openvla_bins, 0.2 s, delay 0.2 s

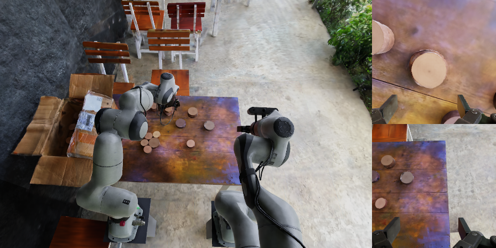R 317 30 1019, 1 5 100, 100 4 -1, 88. L -117 -90 1458, -2 51 86, 96 -24 16, 88. Camera 1277, 1 -50 -86

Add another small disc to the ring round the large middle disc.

128 128 128 128 128 128 255 127 124 132 128 128 128 255
